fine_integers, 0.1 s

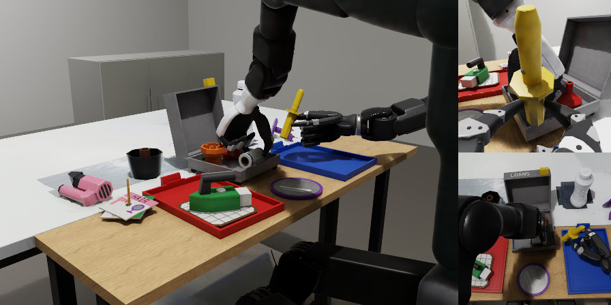R 450 -94 106, 34 94 -4, 94 -34 -4, 19, tips 20 73 204, 16 114 201, 3 69 135, -20 76 137, -43 84 138. L 480 -10 38, -25 -29 -92, 96 7 -28, 36, tips 6 84 185, 10 141 181, 20 97 133, 42 104 129, 65 111 125. Camera -164 746 349, 67 -68 -29, -72 -70 0
45022,-9434,10617,-15112,-10171,-14072,1937,2037,7282,20354,1647,11408,20133,334,6863,13461,-2023,7619,13656,-4317,8405,13776,47956,-1020,3812,20534,22916,-6136,3553,591,8447,18530,956,14104,18138,1959,9686,13263,4191,10390,12906,6470,11063,12519

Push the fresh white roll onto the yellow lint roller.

45028,-9443,10619,-15112,-10172,-14077,0,2041,7252,20358,1646,11390,20129,334,6863,13461,-2024,7619,13656,-4316,8407,13769,47993,-1017,4972,20525,22906,-6162,0,591,8447,18530,956,14102,18138,1959,9686,13263,4191,10390,12906,6468,11061,12514
